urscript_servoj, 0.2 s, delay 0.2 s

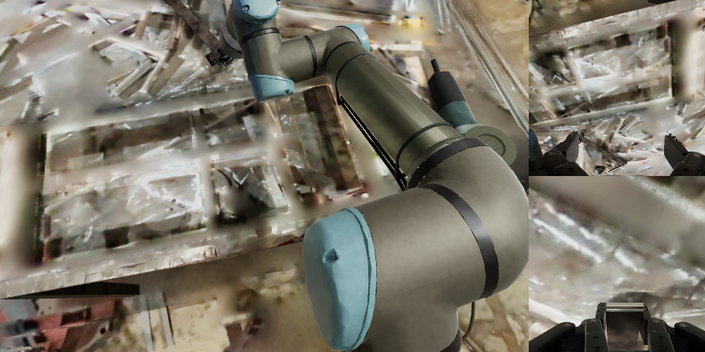R joints 110 -26 47 -139 -81 -16, 847 180 29, 38 31 -87, -63 78 0, 35. L joints 71 -127 112 -103 -82 -14, 375 361 420, 48 1 -88, 2 100 2, 88. Camera 282 57 670, 35 2 -93, 3 -100 -1
servoj([1.9126, -0.4528, 0.8139, -2.4230, -1.4168, -0.2838]) # right
rq_move(152) # right
servoj([1.2471, -2.2104, 1.9535, -1.8040, -1.4242, -0.2458]) # left
rq_move(0) # left

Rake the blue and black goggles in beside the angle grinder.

servoj([1.8438, -0.3661, 0.6340, -2.3250, -1.3999, -0.3160]) # right
rq_move(254) # right
